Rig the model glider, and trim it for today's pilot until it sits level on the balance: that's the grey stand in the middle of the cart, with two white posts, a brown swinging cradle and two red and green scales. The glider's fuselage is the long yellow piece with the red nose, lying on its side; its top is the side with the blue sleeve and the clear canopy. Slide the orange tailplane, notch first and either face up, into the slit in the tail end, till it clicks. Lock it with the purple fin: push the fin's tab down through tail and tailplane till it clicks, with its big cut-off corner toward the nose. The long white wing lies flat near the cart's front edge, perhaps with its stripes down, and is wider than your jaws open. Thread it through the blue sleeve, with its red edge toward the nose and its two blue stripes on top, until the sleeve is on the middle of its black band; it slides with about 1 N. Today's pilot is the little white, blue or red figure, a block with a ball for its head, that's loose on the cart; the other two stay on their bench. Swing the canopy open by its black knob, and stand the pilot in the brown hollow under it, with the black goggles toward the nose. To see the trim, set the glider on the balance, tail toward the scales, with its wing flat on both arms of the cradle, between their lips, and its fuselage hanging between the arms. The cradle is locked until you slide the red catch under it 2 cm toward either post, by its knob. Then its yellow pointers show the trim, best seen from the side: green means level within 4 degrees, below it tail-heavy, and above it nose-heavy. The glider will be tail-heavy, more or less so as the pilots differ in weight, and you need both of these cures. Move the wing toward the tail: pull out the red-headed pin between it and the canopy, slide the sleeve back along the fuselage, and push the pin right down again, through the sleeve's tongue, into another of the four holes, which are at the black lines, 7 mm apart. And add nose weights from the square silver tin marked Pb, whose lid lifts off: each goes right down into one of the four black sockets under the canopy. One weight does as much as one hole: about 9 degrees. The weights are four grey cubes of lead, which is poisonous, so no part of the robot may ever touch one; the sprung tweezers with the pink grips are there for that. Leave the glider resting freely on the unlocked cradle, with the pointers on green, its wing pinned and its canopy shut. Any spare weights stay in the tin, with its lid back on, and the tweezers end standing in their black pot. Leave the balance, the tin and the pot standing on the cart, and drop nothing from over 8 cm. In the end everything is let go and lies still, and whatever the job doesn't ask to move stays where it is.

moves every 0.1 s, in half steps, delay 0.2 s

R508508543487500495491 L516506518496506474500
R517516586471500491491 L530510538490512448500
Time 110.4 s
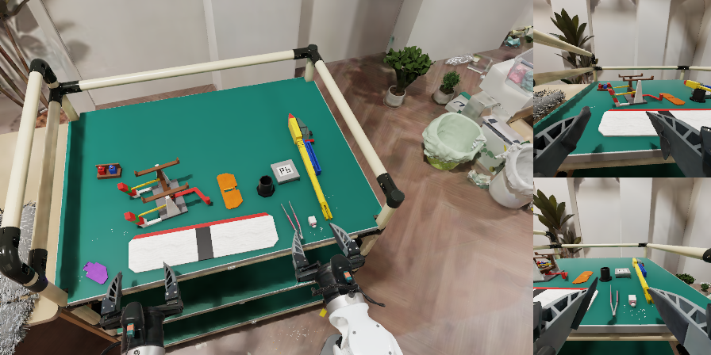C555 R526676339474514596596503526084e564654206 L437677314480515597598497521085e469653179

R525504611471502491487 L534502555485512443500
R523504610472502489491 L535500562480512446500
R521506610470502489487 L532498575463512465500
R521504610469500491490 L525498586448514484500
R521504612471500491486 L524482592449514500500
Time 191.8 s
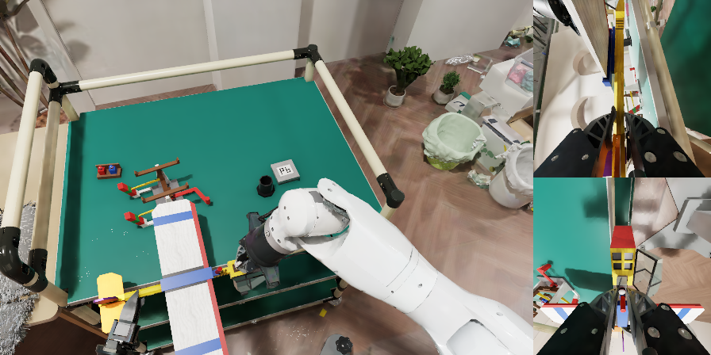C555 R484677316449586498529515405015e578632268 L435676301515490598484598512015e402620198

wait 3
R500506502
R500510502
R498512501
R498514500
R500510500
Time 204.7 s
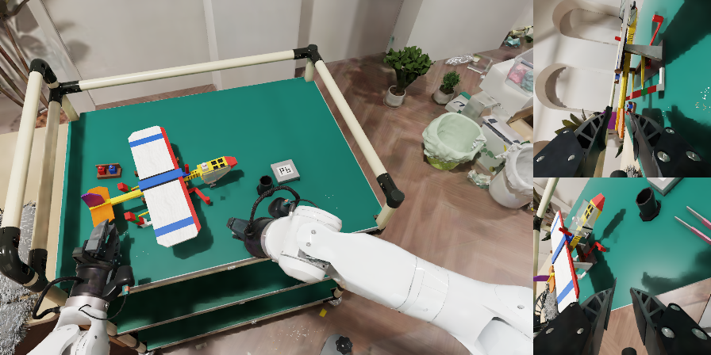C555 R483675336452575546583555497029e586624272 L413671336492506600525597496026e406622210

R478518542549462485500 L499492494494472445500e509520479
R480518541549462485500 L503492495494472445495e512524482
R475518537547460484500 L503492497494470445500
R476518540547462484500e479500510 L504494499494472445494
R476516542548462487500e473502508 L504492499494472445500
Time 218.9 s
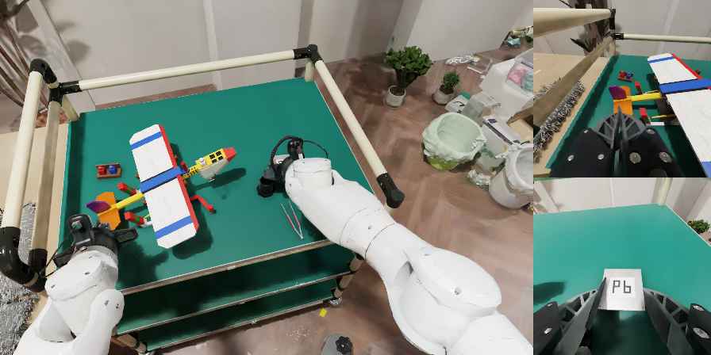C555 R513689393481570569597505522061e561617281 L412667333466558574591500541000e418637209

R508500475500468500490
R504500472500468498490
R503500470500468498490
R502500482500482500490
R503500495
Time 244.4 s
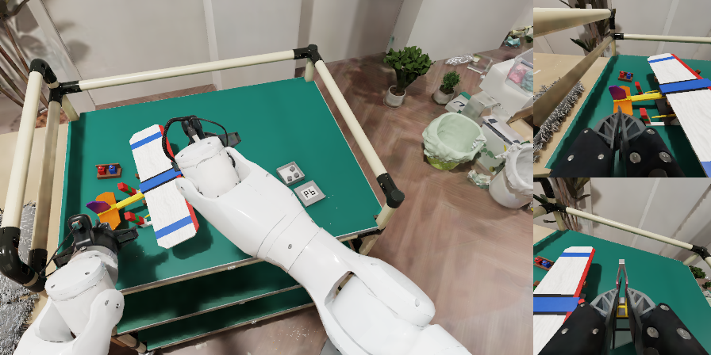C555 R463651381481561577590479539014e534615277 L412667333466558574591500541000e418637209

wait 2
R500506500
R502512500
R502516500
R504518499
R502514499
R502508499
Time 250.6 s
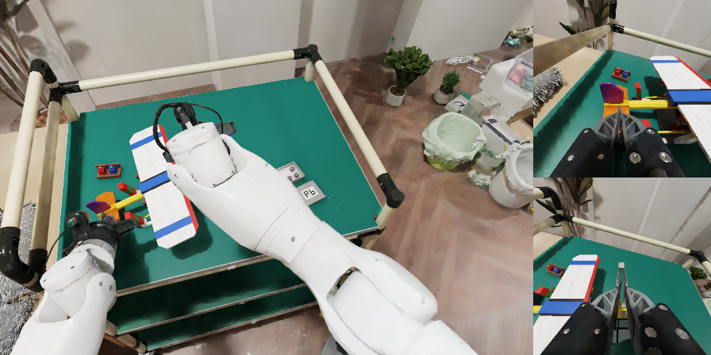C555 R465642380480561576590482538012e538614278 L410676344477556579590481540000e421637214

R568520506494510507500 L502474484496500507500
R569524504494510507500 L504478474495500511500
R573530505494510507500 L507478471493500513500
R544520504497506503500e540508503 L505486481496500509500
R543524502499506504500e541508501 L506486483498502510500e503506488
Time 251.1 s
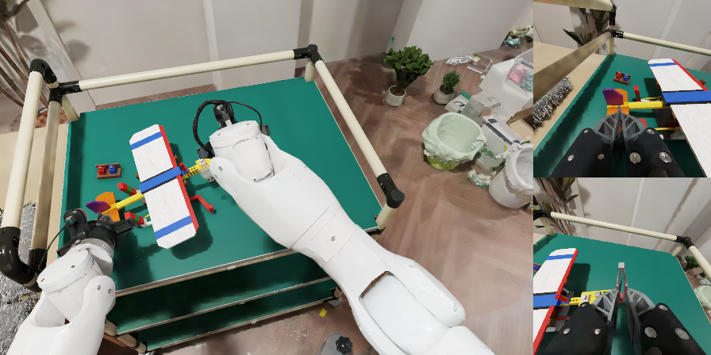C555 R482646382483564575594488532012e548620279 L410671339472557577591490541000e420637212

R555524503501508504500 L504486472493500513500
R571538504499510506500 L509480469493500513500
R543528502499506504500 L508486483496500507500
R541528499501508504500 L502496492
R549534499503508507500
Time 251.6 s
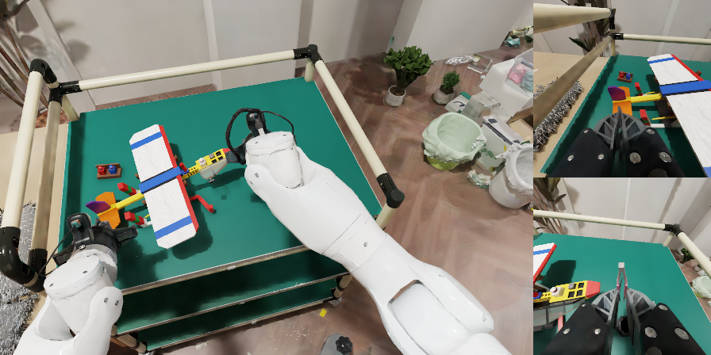C555 R494653383485563576596492525012e560625277 L412667334467557575591500541000e420637209

R568548500501510506500e553520484
R543530500501508504500e537508492
R539528499501506502500
R542532497503506505500
R552538498501508502500
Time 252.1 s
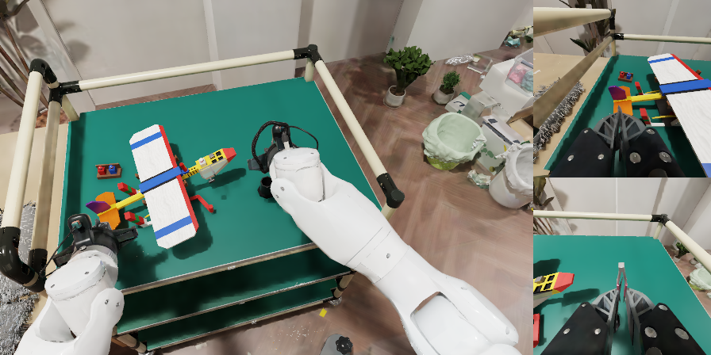C555 R504659383487561578598497519012e567628274 L412667334467558575591500541000e420638209

R537530498501506504500
R525518500
R518520500
R510520500500502500500
R511522498
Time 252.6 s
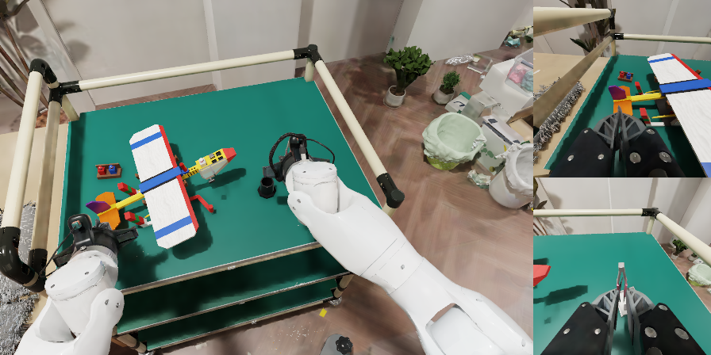C555 R513666383488560579599500515012e572631271 L412667334467558575591500541000e420638209

R509522498
R506520499
R510520500500502500500
R510518500
R508516500
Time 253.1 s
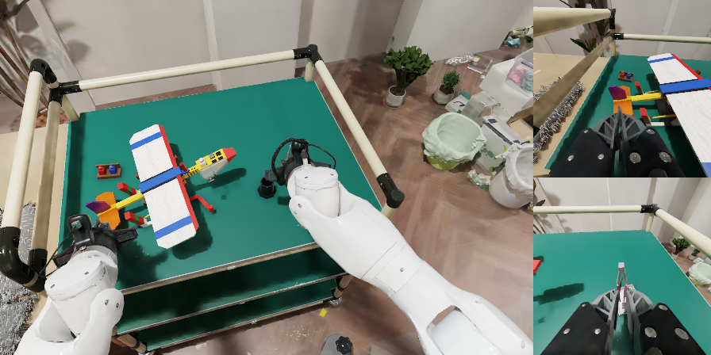C555 R514670383489560579599500514012e572632270 L412667334467558575591500541000e420638209

R506510499
R504506499
R504504499
R504504499
R504504499
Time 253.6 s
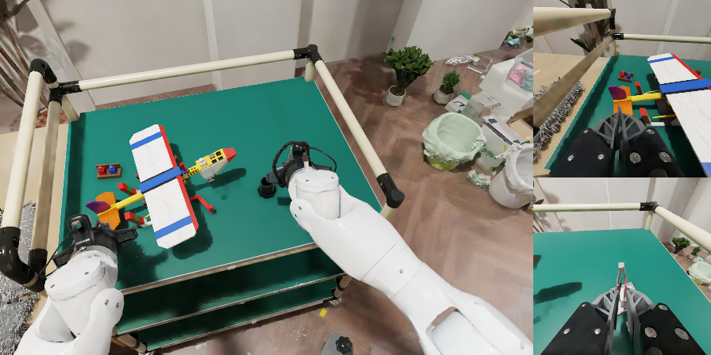C555 R515672383489560579599500514012e573632270 L412667334467558575591500541000e420638209

hold
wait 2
R500500500500500500505
R500500500500500500505
hold
hold
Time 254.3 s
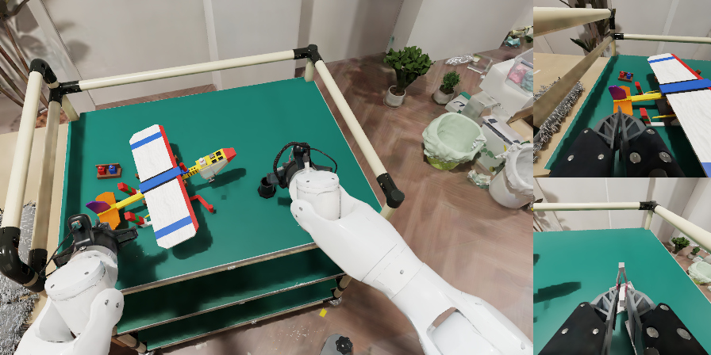C555 R515672383489560579599500514017e573632270 L412667334467558575591500541000e420638209

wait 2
R500506502
R499512504500502500500
R499512504
R496506501
R496500501
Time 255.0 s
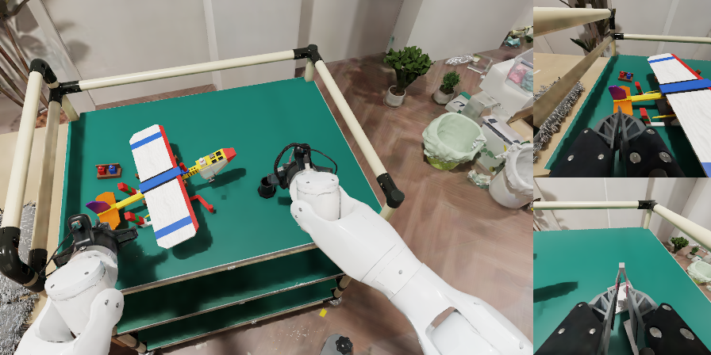C555 R516674383490560579599499513017e572632270 L412667334467558575591500541000e420638209

R496498501
R496498501
R496498501
R496496501
R496498501
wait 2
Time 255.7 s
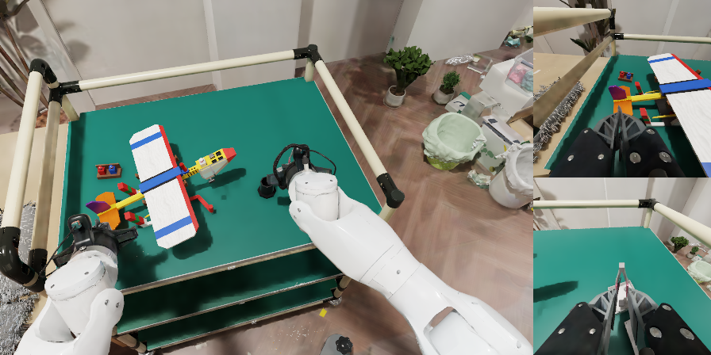C555 R515674383490560579599500513017e572632270 L412667334467558575591500541000e420638209

hold
hold
R502500500
R502502500
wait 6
R502506499
R502512499
R502516499
R502518499
R500512498
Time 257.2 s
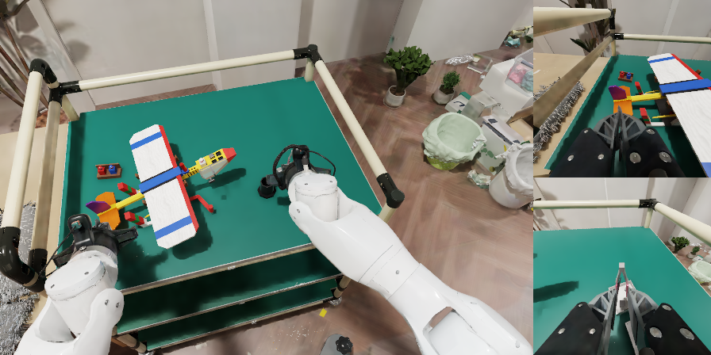C555 R515676383490560580599500513017e572632270 L412667334467558575591500541000e420638209

R499506498
R496502499498500501494
R496502499498500501494
R498500500500502500495
hold
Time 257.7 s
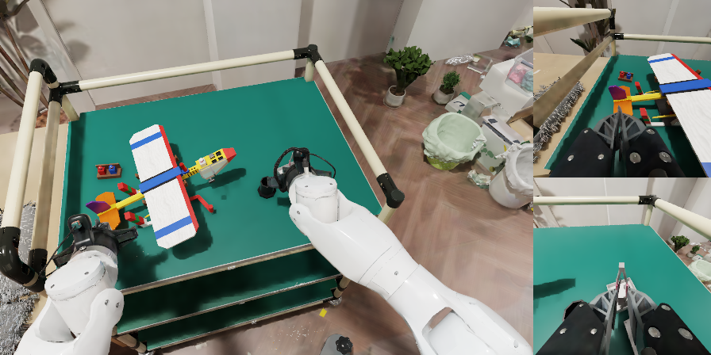C555 R516677383490560579599500512014e571633270 L412667334467558575591500541000e420638209

hold
hold
R502500500500500500507
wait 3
R500480500500500500505
R500460500
R486442497509490498500
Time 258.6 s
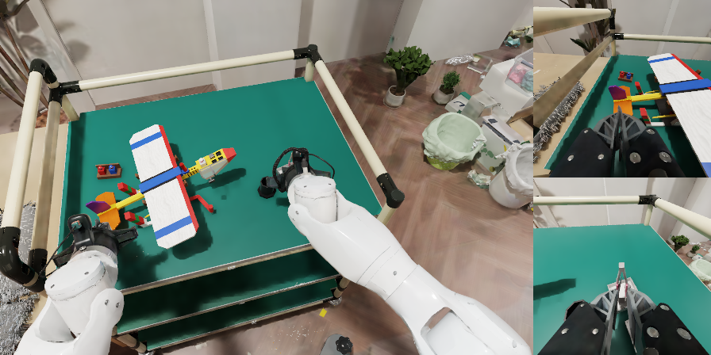C555 R515677383491561579599500512014e572632270 L412667334467558575591500541000e420638209

R471436491517480496500
R446438483527468492500
R425440476529462488500
R416446480517470488500
R414440492507482489500
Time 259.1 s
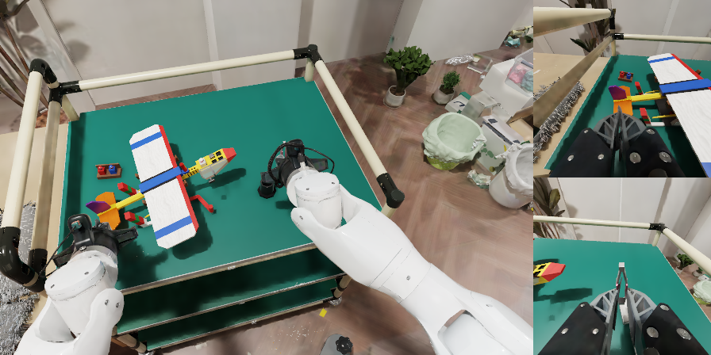C555 R506661380477548585595491531014e574630271 L412667334467558575591500541000e420638209

R407436501500490490500
R408440505494496490500
R407440509490500489500e398464532
R409438512488502489500
R415456505489502493500
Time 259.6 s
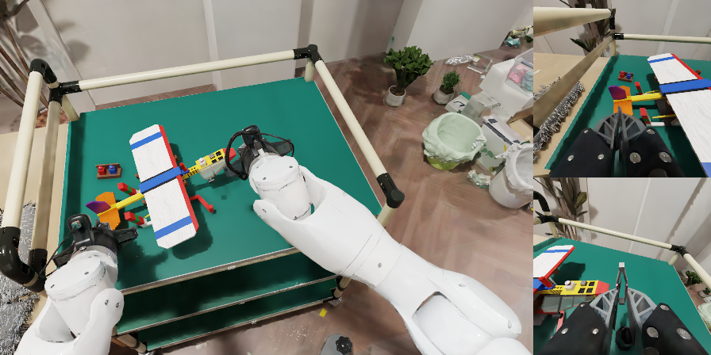C555 R481646380476554581590481539014e560623277 L412667334467558575591500541000e420638209

R422472498491502494500
R457516492493502494500
R484542490
R505542495
R501520494
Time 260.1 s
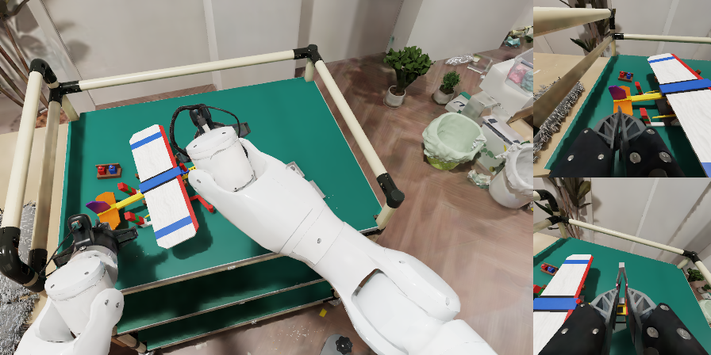C555 R468644380479558578590480539014e543616280 L412667334467558575591500541000e420638209

hold
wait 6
R500506500
R500512500
R502516500
R502518500
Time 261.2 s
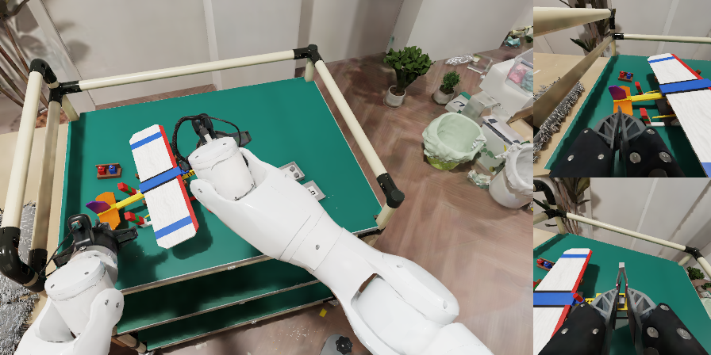C555 R468648379479559578590480539014e544618279 L412667334467558575591500541000e420638209

R502512500
R500506500
hold
hold
hold
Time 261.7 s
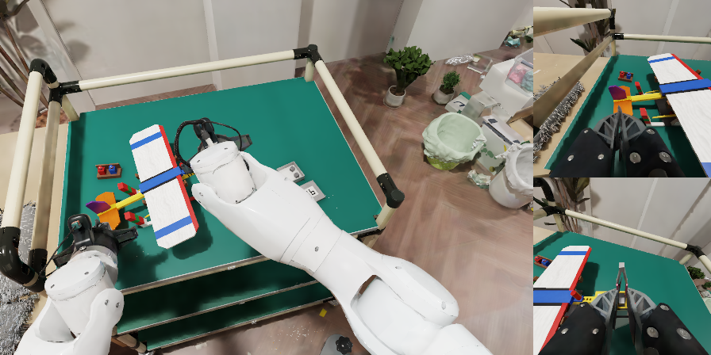C555 R469650379479559578590480539014e544619278 L412667334467558575591500541000e420638209

hold
R500506498
R500510498
R502514499
R504516501
R506512501
R504506499
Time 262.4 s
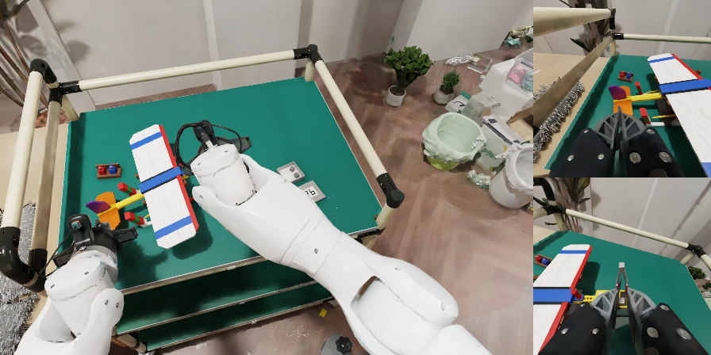C555 R468652379479559578590480539014e544619278 L412667334467558575591500541000e420638209

hold
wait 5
R500502502
R499500504
R498500501
R497496497
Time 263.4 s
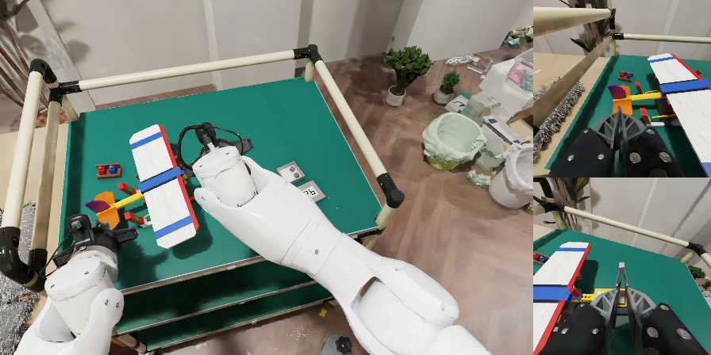C555 R469653379479559578590480539014e544619278 L412667334467558575591500541000e420638209

R497496497
R499498498
R502500500
hold
R500500502
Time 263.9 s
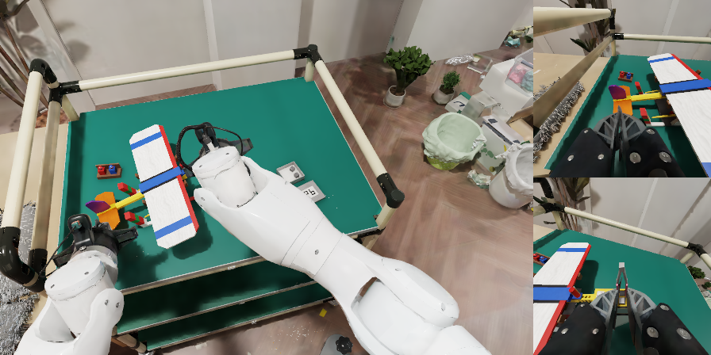C555 R469653379479559578590480539014e544619278 L412667334467558575591500541000e420638209

R497500503e504488509
R498500501e506488508
R500496500
hold
hold
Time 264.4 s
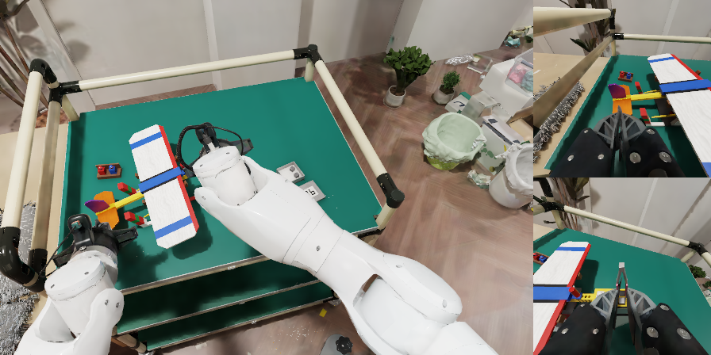C555 R469653379479559578590480539014e545618279 L412667334467558575591500541000e420637209

hold
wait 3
L493516521506502491500
L486534542511502480500
L477544544509498478500
L482542541509498479500
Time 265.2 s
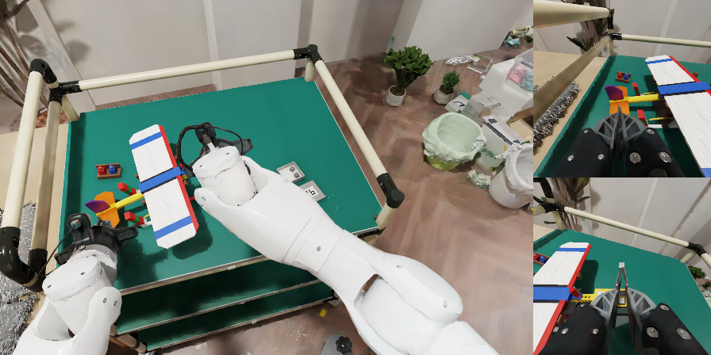C555 R469653379479559578590480539014e545618279 L410671339473557578591489539000e420637210

L490534526505498487500
L497530512501498494500
R500496500 L506524508
R498494500 L505522503
R498494500 L503510503
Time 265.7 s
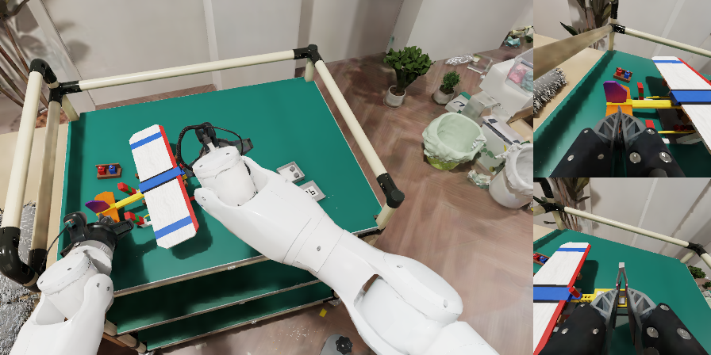C555 R469653379479559578590480539014e545618279 L409679343477556579590481540000e422638214

R498496500e505492505 L501504502
R498496501502498500514e505492505
R500494502
R500496500500500500496
R500500500498500500490
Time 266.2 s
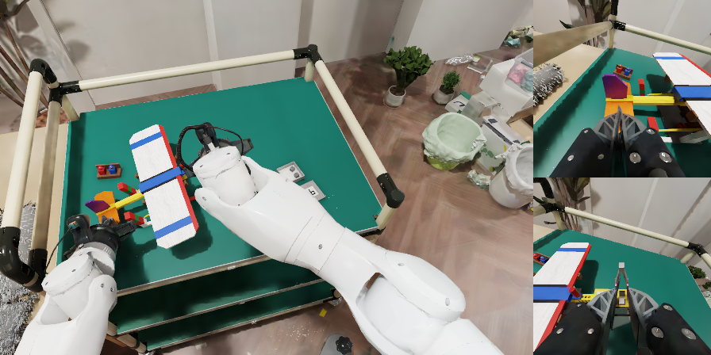C555 R469652379479558578590480539026e546617280 L409680344477556579590481540000e422638214

R498502500500500500494
R496498499
hold
hold
R496486499
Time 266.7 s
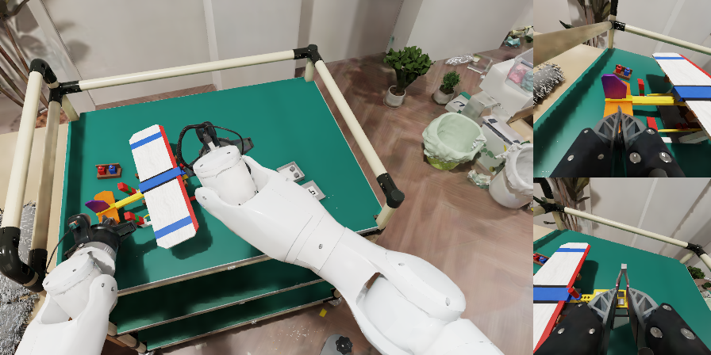C555 R469652379479559578590480539017e546617280 L409680344477556580590481540000e422638214

R494472499
R491446496500500500492 L500486500
R489430495500500500492 L500472500
R516460500501490504494 L500466498
R550504506499484506500 L499468494500500502500
R579532512498486501500 L499474494499500504500
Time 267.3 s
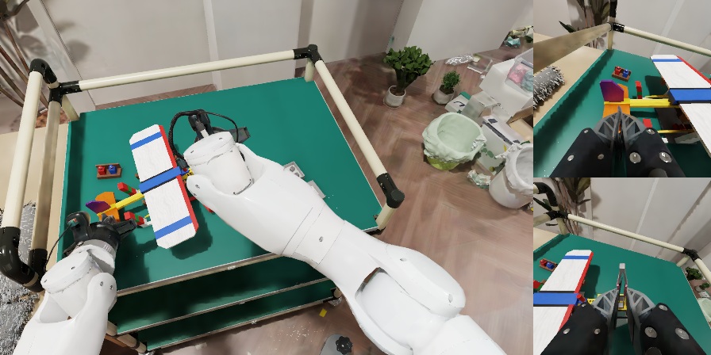C555 R467641377475558577588481543011e549615281 L409676344477556580590481540000e422638214

R566532507498486501500e589496506 L504478484496500507500
R564532507497486503500e583490503 L504480472493500513500
R570532510498486501500 L507480471495502513500
R545518509500492500500 L504488482496502507500
R543524510498494501500 L505490479496500509500e505508489
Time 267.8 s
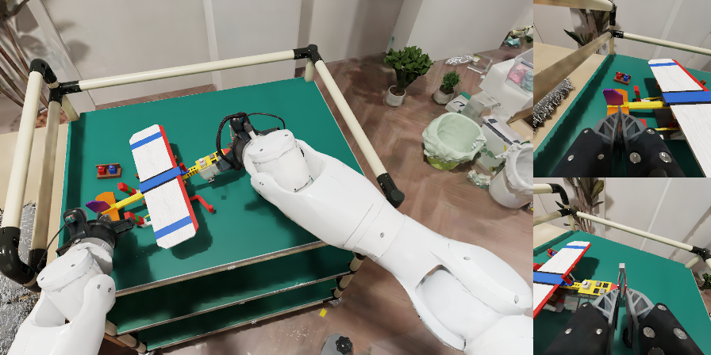C555 R484649380463560571582486555010e568615282 L410670340472556578591489540000e421638212

R549530511495490505500 L507486471493500513500e505508487
R577538524495494503500 L514484468492500515500
R548526515 L506488483496500509500
R546526515498498501500 L503496495
R551530518495494505500
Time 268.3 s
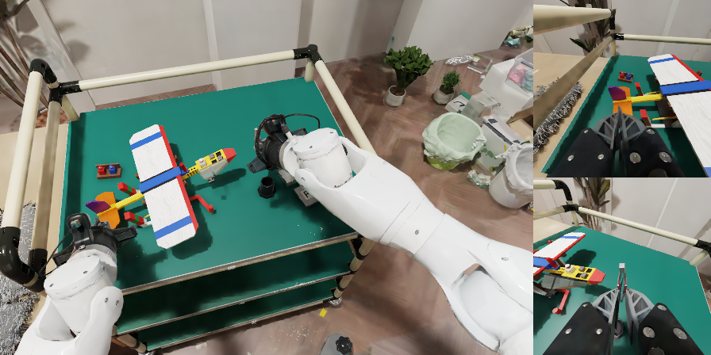C555 R496655383457561567579489560010e579613281 L412667334467557575591500541000e421638209

R577540530493498503500
R548522522
R543520518498500501500
R543522518497496505500
R554526523
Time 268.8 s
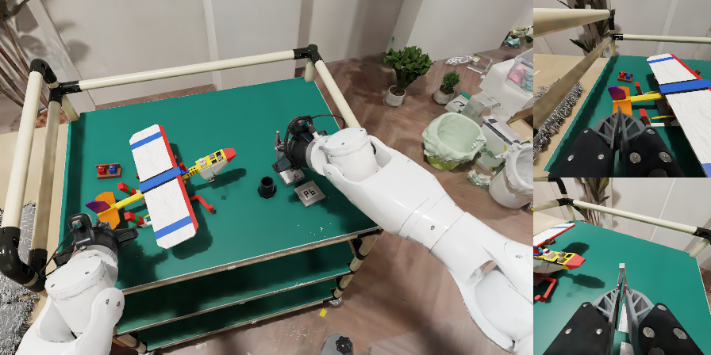C555 R507662387450561561576496565010e582612281 L412667334467557575591500540000e421638209

R546520521498500501500
R530514513
R522516509
R509518504
R507520504498500501500
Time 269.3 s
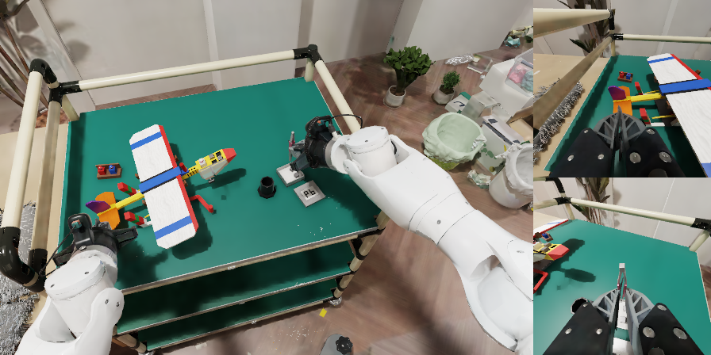C555 R515667390449561560575498566010e582611281 L412667334467557575591500540000e421638209

R506520501
R508518502
R506518501
R506520499
R506514499
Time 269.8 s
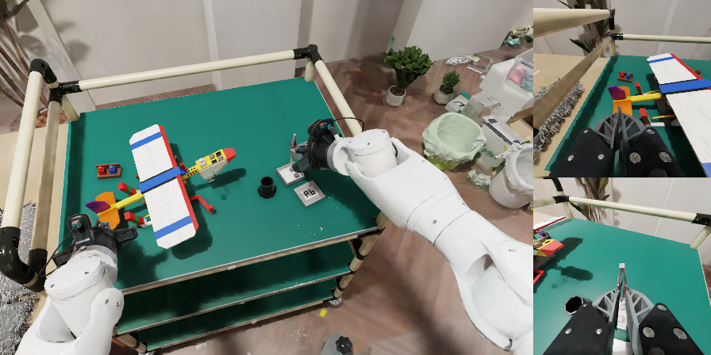C555 R516670391448561560575500566010e581612281 L412667334467557575591500540000e421638209

R504508499
R502504500
hold
hold
hold
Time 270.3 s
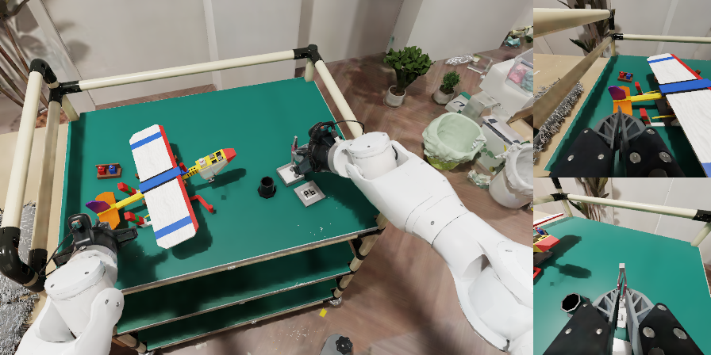C555 R516671391448561560575500566010e580612281 L412667334467557575591500540000e421638209

hold
R500502500500500500507
R500500500500500500507
hold
hold
hold
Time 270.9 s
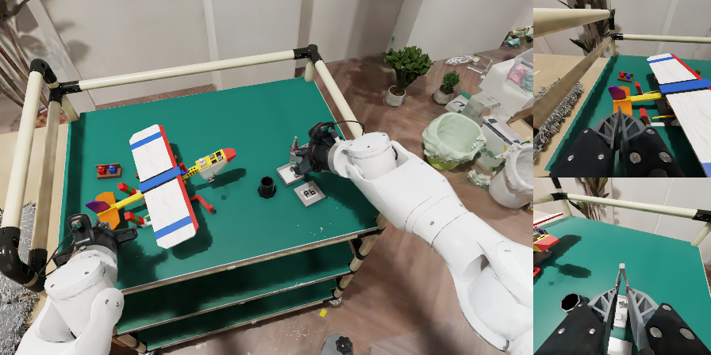C555 R516672391448561560575500566017e580613281 L412667334467557575591500540000e421638209

hold
R500506500
R500512500
R500516498500498500500
R500510500
R502504500
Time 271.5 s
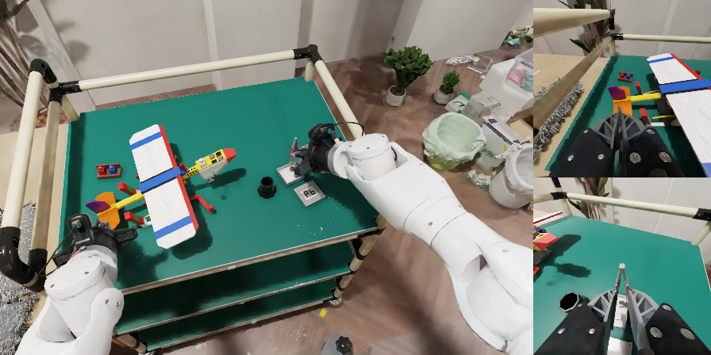C555 R516673391448561559575500566017e580613281 L412667334467557575591500540000e421638209

hold
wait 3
R500506502
R500510502
R500516500
R500516498
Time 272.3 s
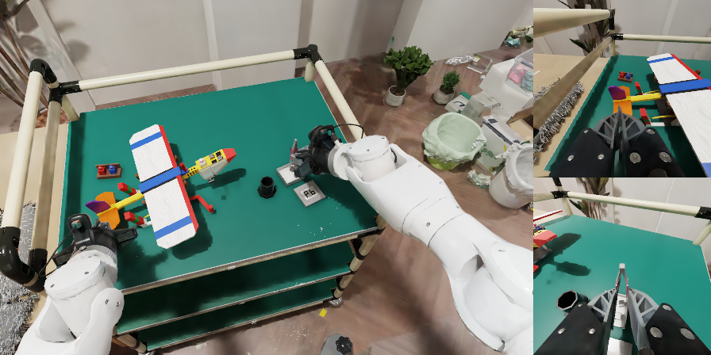C555 R516675391448561559575500566017e579613281 L412667334467557575591500540000e421638209

R500510498
R499504498
R498502500500500500494
R498502500500500500494
hold
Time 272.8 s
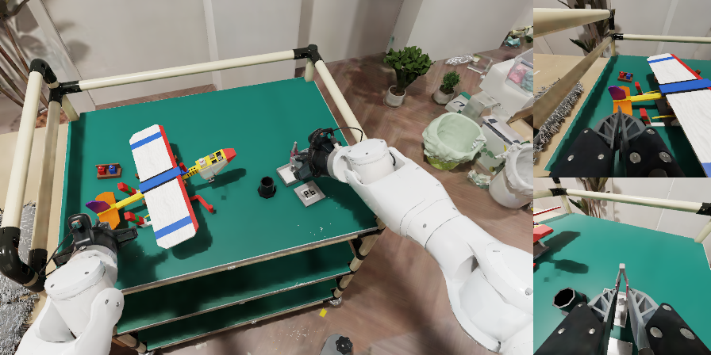C555 R516677391448561559575500566016e578614281 L412667334467557575591500540000e421638209

hold
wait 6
R500480500
R500460500
R484440500500502498495
R466430498503504497504
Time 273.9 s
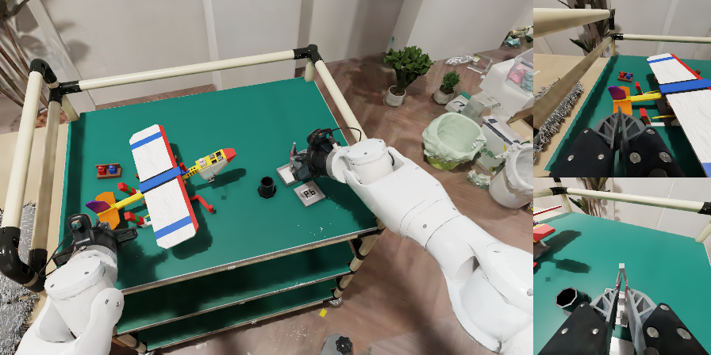C555 R516673390449563559575499566014e578613281 L412667334467557575591500540000e421638209

R433426488503506495500
R420430483502510490500
R404428480504510491500
R402428481504510491500
R406432482506512493500
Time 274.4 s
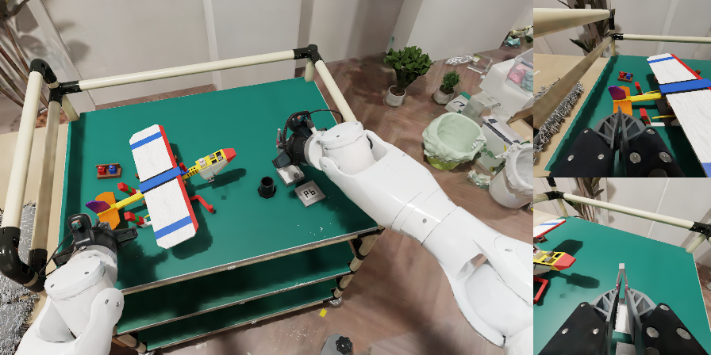C555 R502659388460565564580491559013e575611282 L412667334467557575591500540000e421638209

R403432483507514496500
R416444482507512497500
R427452487508512500500
R443460491509512498500
R441472490506510499500
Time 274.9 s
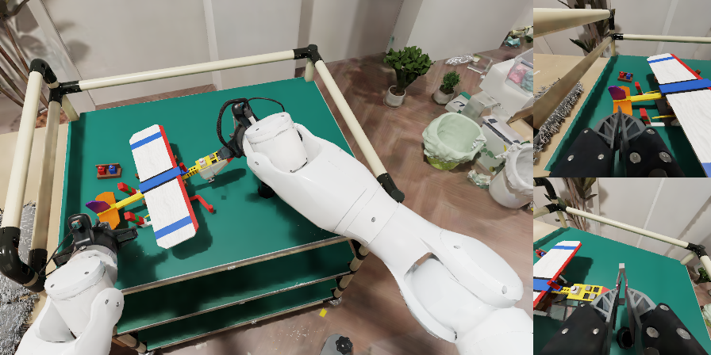C555 R481645384473563573587483547013e558611284 L412667334467557575591500540000e421638209

R446482494504508499500
R456490496502508499500
R467490499504506499500
R483502502
R495514505
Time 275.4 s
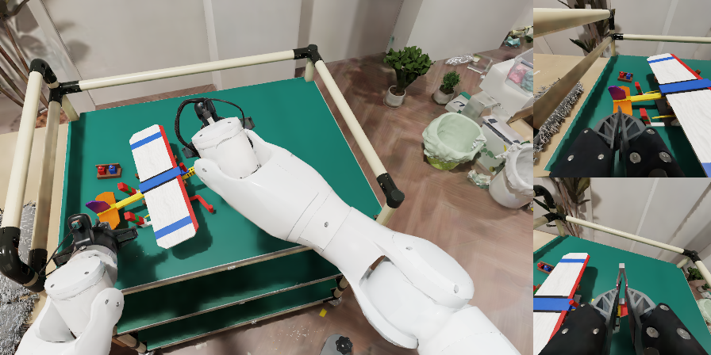C555 R468641382479560577590480539013e545610283 L412667334467557575591500540000e421638209

R499516504
R496514501e499492504
R496514501e499492504
R501510504
R501510504
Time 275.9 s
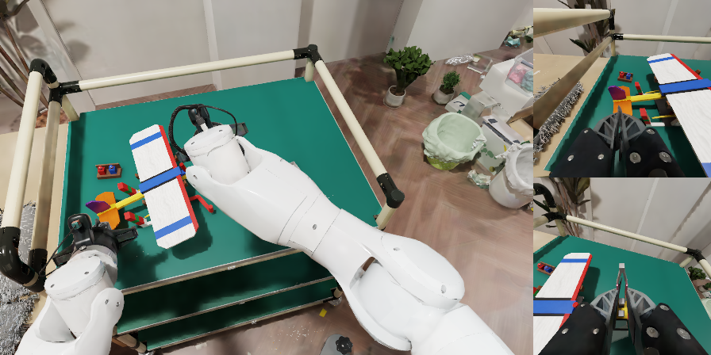C555 R466645382479560577590480539013e543610282 L412667334467557575591500540000e421638209

R500508502
hold
hold
hold
hold
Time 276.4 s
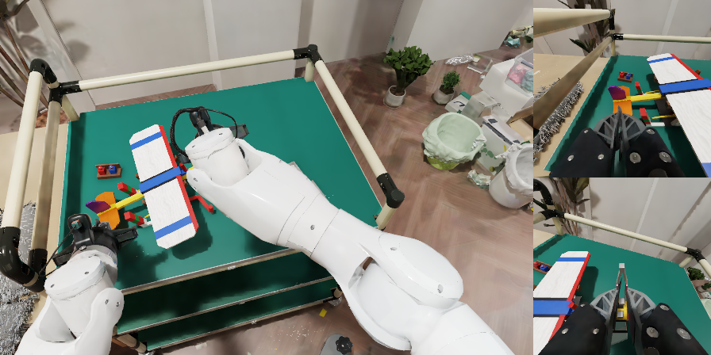C555 R467647383479559578590480539013e542610282 L412667334467557575591500540000e421638209

R498506500
R500510500
R500514498
R500516498
R500510500
R500504500
hold
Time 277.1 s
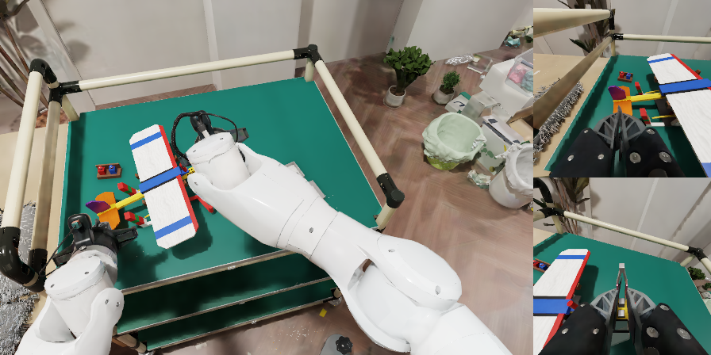C555 R467650383479560578590480539013e542610282 L412667334467557575591500540000e421638209

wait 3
R500504500
R502510500
R504514499
R506516499
R506512501
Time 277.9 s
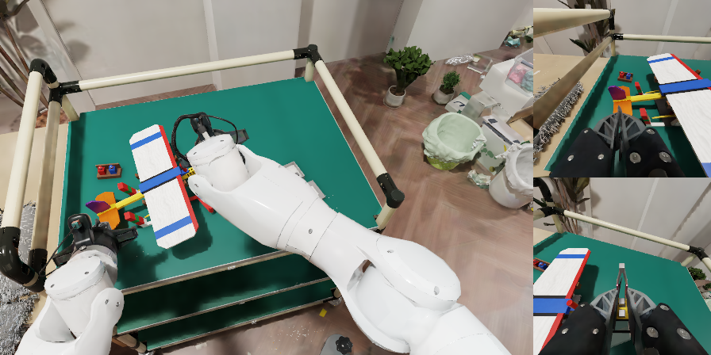C555 R467651382479559578590480539014e542611282 L412667334467557575591500540000e421638209

R504506501
R504502501
R504502501
R504502501
R504502501
R504502501
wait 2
